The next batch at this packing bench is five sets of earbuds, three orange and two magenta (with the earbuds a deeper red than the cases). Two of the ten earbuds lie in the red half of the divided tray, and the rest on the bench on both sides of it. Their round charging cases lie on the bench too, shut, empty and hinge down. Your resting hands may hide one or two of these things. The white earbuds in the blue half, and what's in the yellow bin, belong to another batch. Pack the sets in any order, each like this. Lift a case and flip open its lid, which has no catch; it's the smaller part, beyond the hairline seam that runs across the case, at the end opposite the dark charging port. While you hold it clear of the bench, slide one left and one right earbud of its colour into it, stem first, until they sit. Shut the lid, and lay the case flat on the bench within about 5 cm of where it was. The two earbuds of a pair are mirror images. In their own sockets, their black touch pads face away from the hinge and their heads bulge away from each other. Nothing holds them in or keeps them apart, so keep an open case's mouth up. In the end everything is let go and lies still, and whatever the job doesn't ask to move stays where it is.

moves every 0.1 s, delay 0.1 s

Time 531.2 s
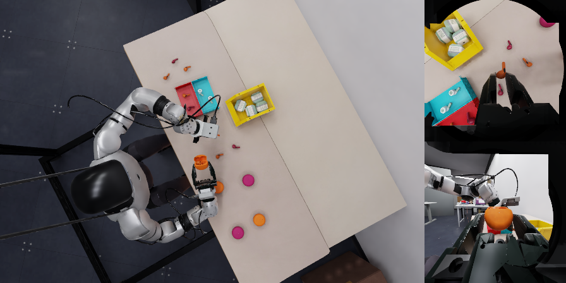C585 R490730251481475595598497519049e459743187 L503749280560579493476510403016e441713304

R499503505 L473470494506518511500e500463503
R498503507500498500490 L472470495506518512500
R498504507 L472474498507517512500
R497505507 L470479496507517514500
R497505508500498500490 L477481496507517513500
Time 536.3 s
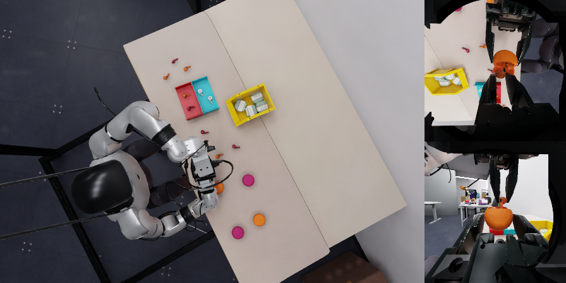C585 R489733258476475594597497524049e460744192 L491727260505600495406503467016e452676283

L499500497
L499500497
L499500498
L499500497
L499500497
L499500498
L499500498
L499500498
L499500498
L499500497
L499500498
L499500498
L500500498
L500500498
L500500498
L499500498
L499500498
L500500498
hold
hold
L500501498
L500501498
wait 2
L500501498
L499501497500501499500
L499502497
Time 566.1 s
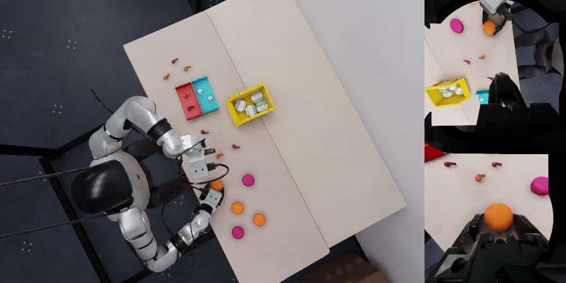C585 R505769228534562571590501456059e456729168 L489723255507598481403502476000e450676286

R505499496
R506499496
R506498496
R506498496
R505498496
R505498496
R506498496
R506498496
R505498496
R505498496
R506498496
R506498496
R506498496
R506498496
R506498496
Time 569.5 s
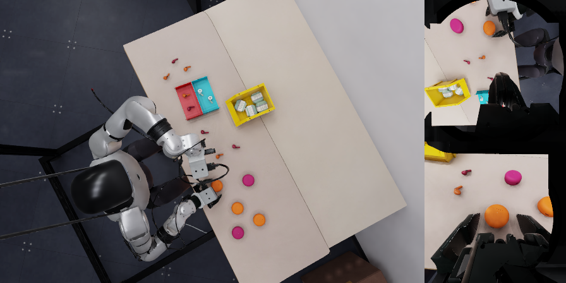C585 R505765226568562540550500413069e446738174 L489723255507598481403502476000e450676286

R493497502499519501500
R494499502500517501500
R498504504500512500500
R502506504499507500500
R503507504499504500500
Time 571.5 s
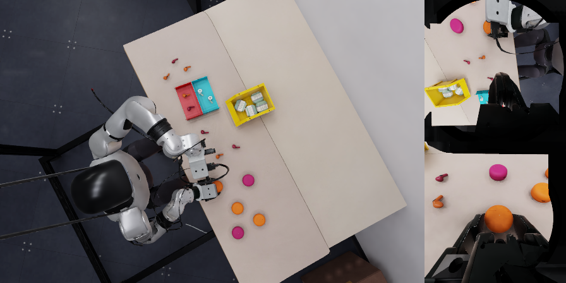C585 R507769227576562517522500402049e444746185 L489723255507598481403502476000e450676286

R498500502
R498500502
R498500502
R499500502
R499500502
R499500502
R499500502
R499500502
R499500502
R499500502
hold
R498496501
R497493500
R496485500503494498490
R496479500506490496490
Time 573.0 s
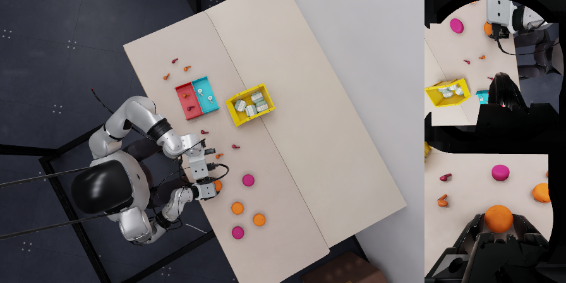C585 R506768228576562519524500403049e444745185 L489723255507598481403502476000e450676286

R496476502509486494490
R496474504512484493490
R497472504513483492490
R497471504513482491490
R498471505513482491490
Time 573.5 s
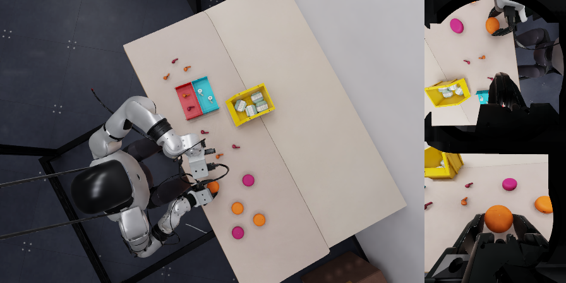C585 R503760229572553544546509412049e442739175 L489723255507598481403502476000e450676286

R498472505513482491490
R498475509513483490490
R497481510512483491490
R496484513511483491490
R495486514511483491490
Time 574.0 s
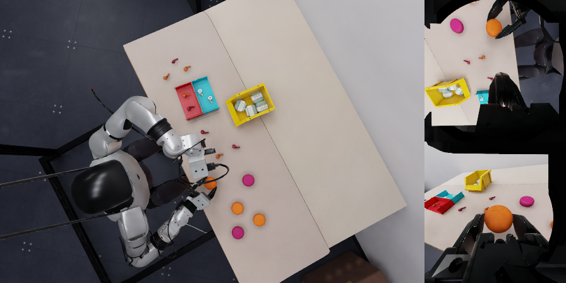C585 R500750234560534572571519432049e440734169 L489723255507598481403502476000e450676286

R494487516511483491490
R493489516511483492490
R493489516511482492490
R493489516511482492490
R492490516511483492490
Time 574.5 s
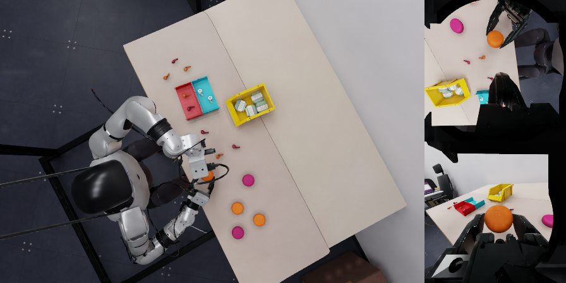C585 R496745242539514591589519459049e444736171 L489723255507598481403502476000e450676286

R492491515510483493490
R492491515510483493490
R493490515510483493490
R493490514511483493490
R493491513510483493490
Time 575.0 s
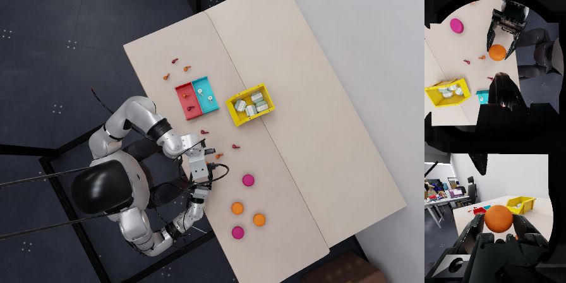C585 R492740251512495599599513489049e450740177 L489723255507598481403502476000e450676286

R495491510509485494490
R497489509509487495490
R498488507508489496490
R499488505508490496490
R500490503507491497490
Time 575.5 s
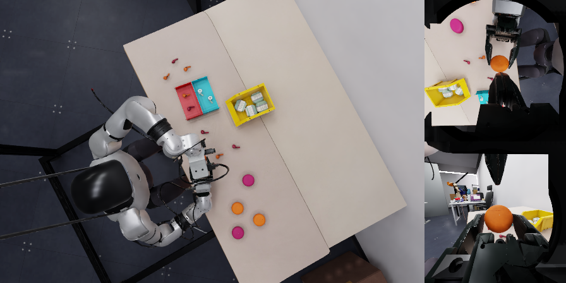C585 R488736256487482598599504513049e458742185 L489723255507598481403502476000e450676286

R502490503506493497490
R502492502505495498490
R502492501504496498490
R503493500504497499490
R503494500503498499490
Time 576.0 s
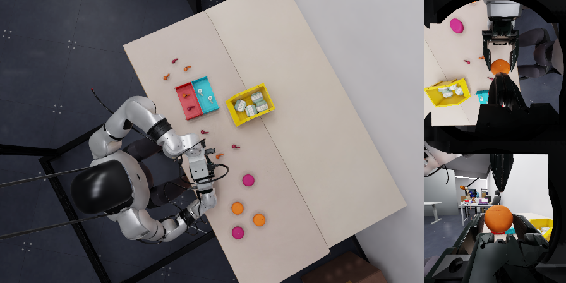C585 R487733258476476594597499525049e462742189 L489723255507598481403502476000e450676286

R504496499
R503496499
R504496499
R504495499
R504495499
R504495499
R504495499
R504495499
R503495499
R503496499
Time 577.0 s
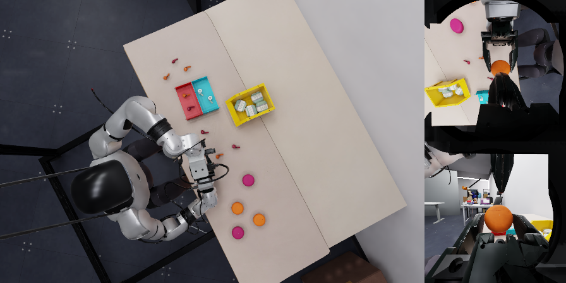C585 R487733258474475593596499527049e462742190 L489723255507598481403502476000e450676286

R503497498
R503497498
R503497499
R503497499
R503497499
R503497499
R503497499
R503497499
R502499499
R502500499
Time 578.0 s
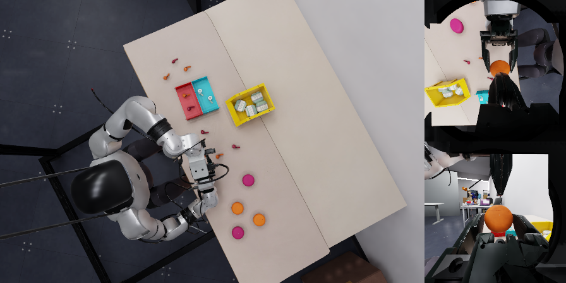C585 R488732258474474593596498526049e463742190 L489723255507598481403502476000e450676286

hold
hold
hold
hold
L500503499500500502500
L501507499500500503500
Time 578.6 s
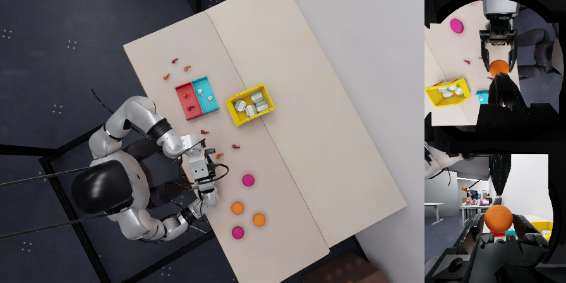C585 R488732258474474593597498526049e463742190 L489723255507598481403502476000e450676286

L502511498
L502513498
L502511499
L500509499
L498507501
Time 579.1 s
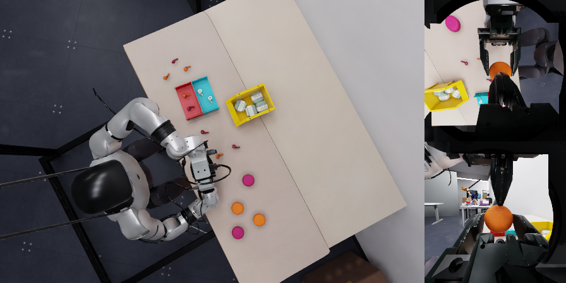C585 R488732258475474593597498526049e463742190 L490727255505598481403500476000e452678286

L498506502
L497504504
L497502505
L496500506
L496500508
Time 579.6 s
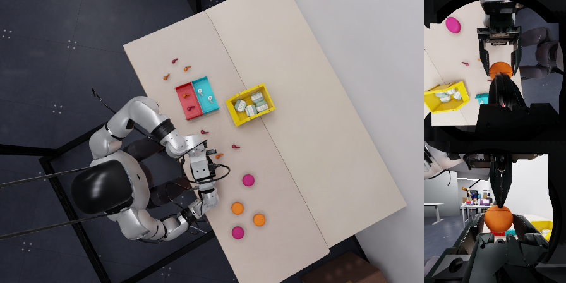C585 R488732258474475593597499526049e463742190 L490728255506598480403501477000e452679287

L496501509
L496502510
L497504510
L497505510
R499498500 L497506510
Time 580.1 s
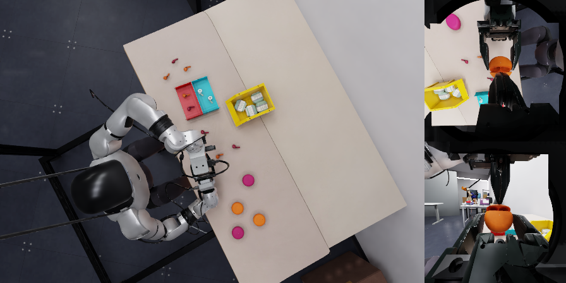C585 R488732258475475593597499526049e463742190 L489727258506598479403501476000e450679289

R499498500 L496508509
R499498500 L496509507
R499497500 L497510505
R499497501 L497509504
R498497501 L497509502
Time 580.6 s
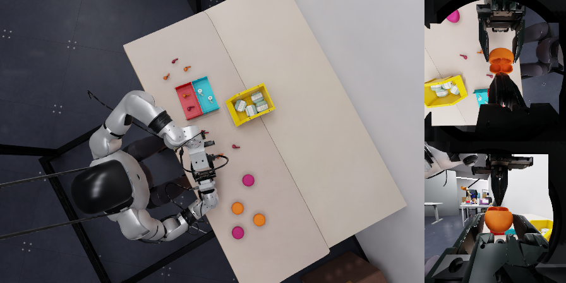C585 R488732258475475594597498525049e463742189 L488729261506598480403501475000e449679292

L497503505
L497500507
L497497510
L497495512
R501502500 L498497511
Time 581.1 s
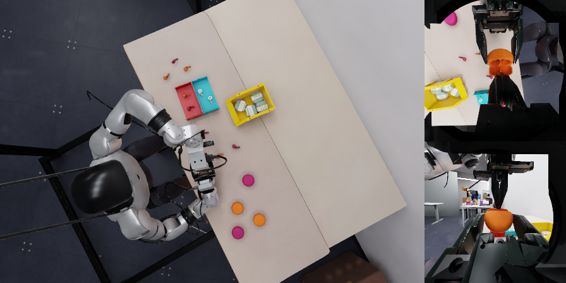C585 R488731258474474593597497526049e463742190 L488729262505598479402500478000e448679292

R501502500 L499500506
R500503500
R500504500
R500504500
R500504500
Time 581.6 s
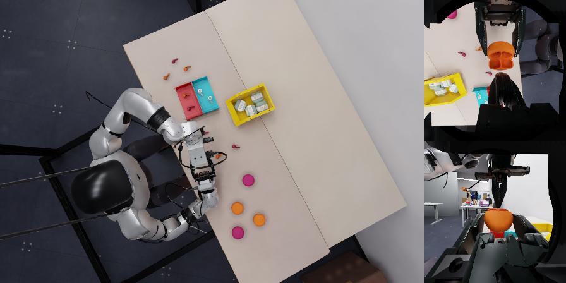C585 R488731258474473593597497526049e463742190 L487728264505598480403500476000e447679293

R500504500
R500504500
R500504500
R500504500
R500503500
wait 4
L499499502500498499500
L499497503499495498500
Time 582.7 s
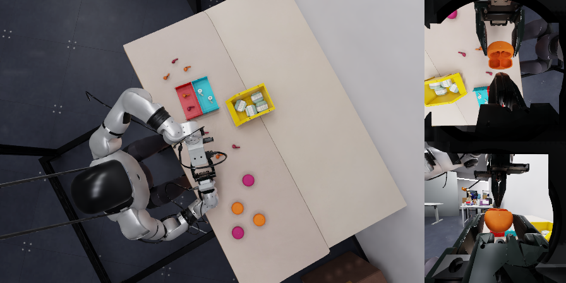C585 R488732258475474593597498526049e463742190 L487728265505598481403500476000e446679294

L498500509495489496500
L496503512491486494500
R500500499 L495507515489484492500
R500499498500501500490 L495509513489484491500
R502497494500502500490 L497510509489484491540
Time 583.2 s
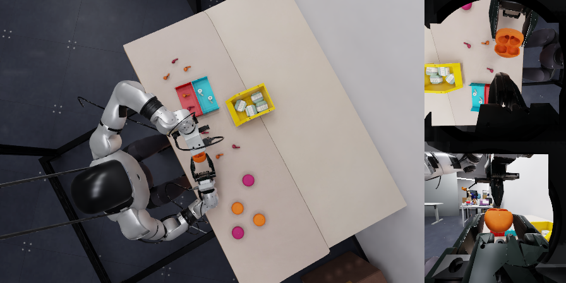C585 R488732258475474593597498526049e463742189 L486730272518595475410506456000e440682301

R503494492501503499490 L499510506490484491540
R505490487501504499490 L502512500491484490528
R506488484502504499490 L505512495491483490509
R507486481502505499490 L507513489491483490500
R507485480502506499490 L510513486491482490500
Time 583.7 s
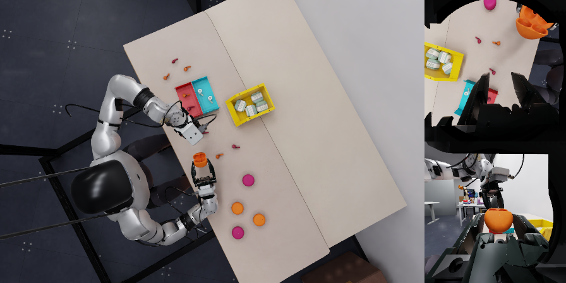C585 R490731253479476595598498521049e461741185 L487736275540587471427511433040e433690307

R507485479502506499490 L511514484492482491500
R508484479502506499490 L512514482492482491500
R508484478502506499490 L512515482493481492500e511527499
R508485478502506499490 L512515483493480492500e512530497
R508485478502506499490 L513514484494479493500
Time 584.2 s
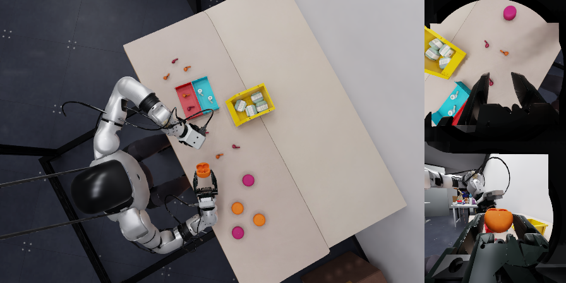C585 R493726244487476596599497513049e459738178 L493744270558578479451513414040e436700308

R509485478502506499490 L514512486495479493500
R508485478502506499490 L512515486495479495500
R508485478502506499490 L510517488495479497500
R507485478502506499490 L511516488495479498500
R507485479501506498490 L511515489495480499500e512535479
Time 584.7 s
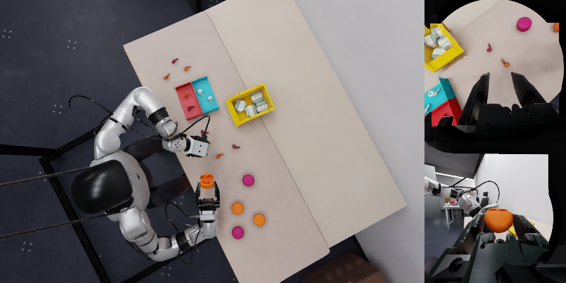C585 R496722235496475597600497504049e456735173 L499751264570571494481510402040e443713303

R506487481501505498490 L509514489496482499500e509534477
R506488484501504498490 L511509492496483498500
R504492489501503499490 L509502496498488498500
R504493491 L506504495498490499500
R503495492501502500490 L504506494497492499500
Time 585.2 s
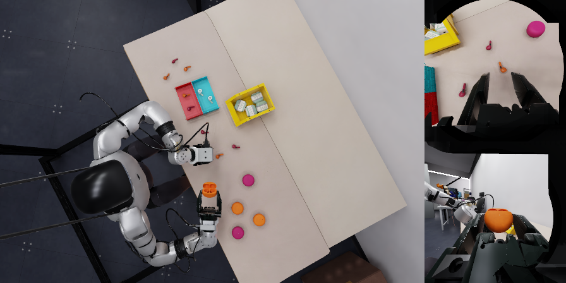C585 R498718228501475597600496498049e455732170 L502757260570571507505506400040e447724294

R503495492 L503506492497493500500e500517486
R503496493 L502506494498494500500e498517487
R503497495500502500490 L503504494498495499500
R503497495 L503502496498495499500
R502497496 L502503495497495499500
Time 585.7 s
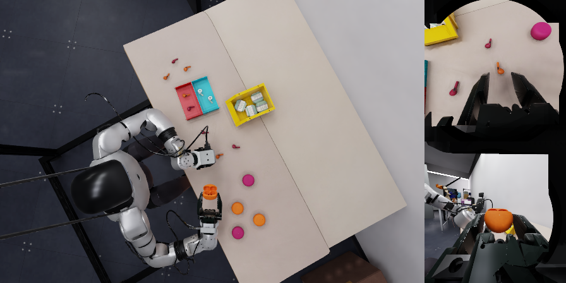C585 R499717227501475597600496497049e455732170 L504760258569571513515504401040e448729289

R502497497 L501504495497495500500
R502498498 L500504496497496500500
R501498498 L499503496498498500500e496510493
R502498498 L499502496e496509494
R502498498 L499499496
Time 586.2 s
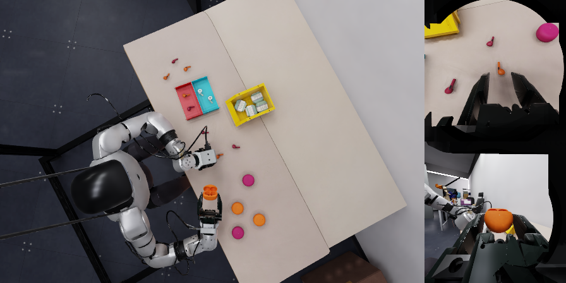C585 R499717226502475597600496497049e454731169 L505762258568572516522502402040e448731287

R502498498 L500497497
R501498498 L499499496
R501498498 L498499495
R502498498 L498499495
R501498498 L498499495
R501498498 L498499495
R501498498 L498499495
R501498498 L499499496
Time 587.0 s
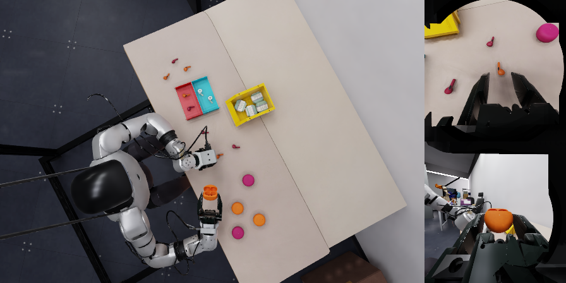C585 R499717226502475597600496497049e454731169 L505762258568571516522502402040e447732286

R501498498 L499499497
R501499499
hold
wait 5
L501502500500500500495
L502504501500500500495
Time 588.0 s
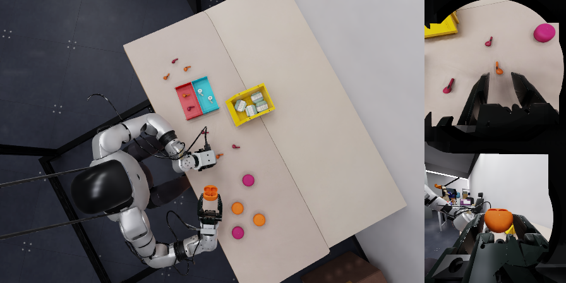C585 R499717226502475597600496496049e454731169 L504762257568571515521501402039e447733286

L503506501500499500492
L503508502500499500495
L503508502
L503509502
L503509502
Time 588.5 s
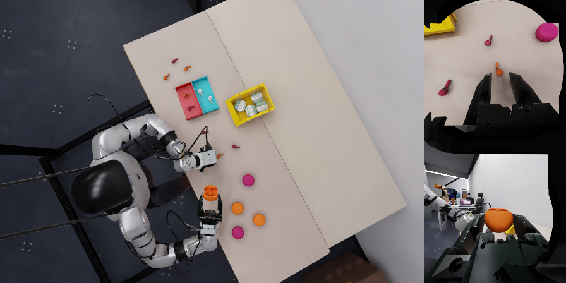C585 R499717226503475597600496496049e454731169 L506764258569571515522500402031e447733285

L502509501e497506495
L501509501e496507495
L503507501
L504504503
L502504501
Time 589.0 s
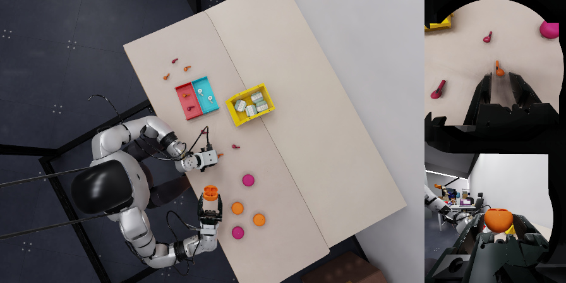C585 R499717226503475597600496496049e454731169 L506767258568571515522500402031e446735284

L501504501
L500504501
L500504500
L499504500
L499504500
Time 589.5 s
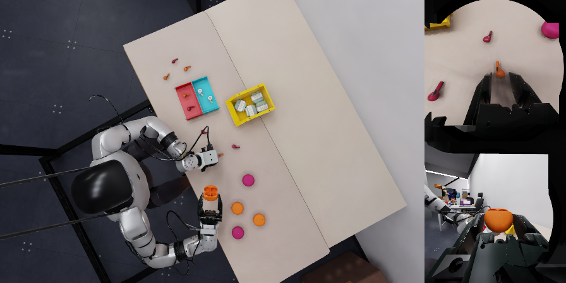C585 R499717226503475597600496496049e454731169 L507768258568571515522500402031e446736284

L499504500
L500504501
L500505500
L500505500
L499505500
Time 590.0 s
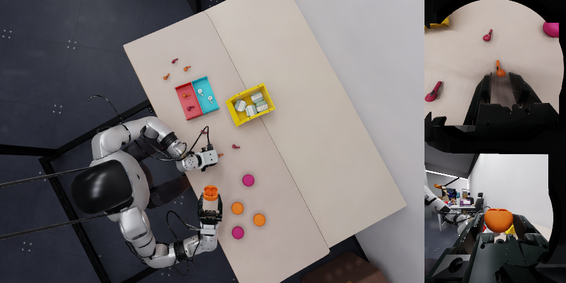C585 R499717226503475597600496496049e454731169 L507769258569571515522500402031e446736283

L499504500
L498505500
L500500500500500500500
hold
hold
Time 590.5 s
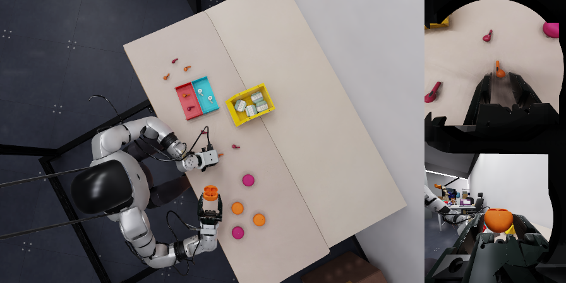C585 R499717226503475597600496496049e454731169 L507769258569571516522500403031e446736283

hold
L500500500500500500495
L500500500500500500495
L500500500500500500490
L500500500500500500490
L500500500500500500490
L500500500500500500491
